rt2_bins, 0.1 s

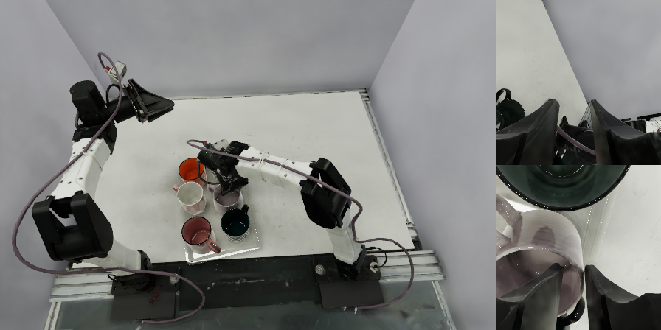R 268 25 90, 37 2 -93, 36 -93 12, 20. L 409 195 344, 53 -84 -7, -37 -31 88, 31. Camera -139 -7 919, 51 -2 -86, -5 -100 -1

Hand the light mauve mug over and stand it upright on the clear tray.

0 129 125 139 129 127 125 195 128 128 128 128 128 128 158
